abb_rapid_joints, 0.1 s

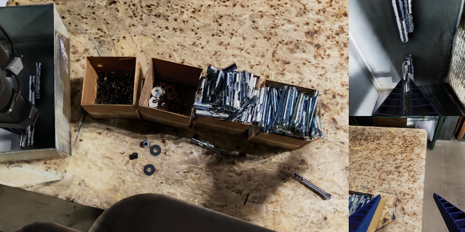R joints -17 -46 -27 -132 -59 91 -81, 437 -313 199, 78 23 -59, 26 -96 -2, 103. L joints -65 108 -79 -126 100 66 44, 197 364 33, -14 -3 -99, 23 -97 0, 12. Camera 148 6 737, 24 7 -97, 29 -96 0
T_ROB_R: MoveAbsJ [-17.5,-45.7,-27.4,-132.2,-59.5,90.6,-81.0], vmax, fine, tool0;
T_ROB_R: g_MoveTo 103.4;
T_ROB_L: MoveAbsJ [-64.6,108.2,-78.9,-125.6,99.9,66.4,44.1], vmax, fine, tool0;
T_ROB_L: g_MoveTo 11.7;

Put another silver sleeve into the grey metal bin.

T_ROB_L: MoveAbsJ [-64.6,108.1,-78.9,-125.5,99.9,66.4,44.1], vmax, fine, tool0;
T_ROB_L: g_MoveTo 29.9;
